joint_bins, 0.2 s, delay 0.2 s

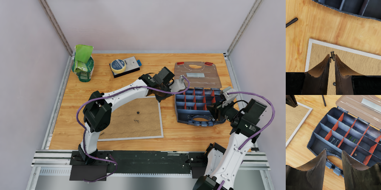R joints -36 38 43 -51 -57 -41, 208 -291 225, 79 47 -40, 51 -86 1, 30. L joints -52 117 100 -41 7 23, 303 -83 134, 23 -49 -84, -96 -27 -11, 8. Camera -155 14 969, 49 2 -87, 1 -100 -2

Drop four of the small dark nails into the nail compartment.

128 128 128 128 128 128 86 126 134 132 148 124 115 7
